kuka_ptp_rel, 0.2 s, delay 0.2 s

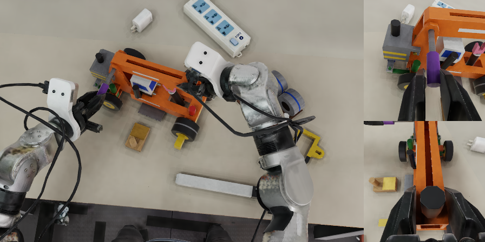R joints -85 -22 43 50 28 33 60, 400 38 159, 20 74 -64, 97 -25 1, 26. L joints -17 66 2 -8 -85 46 4, 355 206 131, 81 -35 -48, -25 -93 25, 14. Camera 60 -6 935, 32 5 -95, 15 -99 0

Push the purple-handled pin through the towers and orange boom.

R: GRIP(10.7)
L: PTP_REL {A1 -0.90, A2 -0.15, A3 -0.45, A4 0.45, A5 0.00, A6 0.25, A7 0.17}
L: GRIP(0.0)
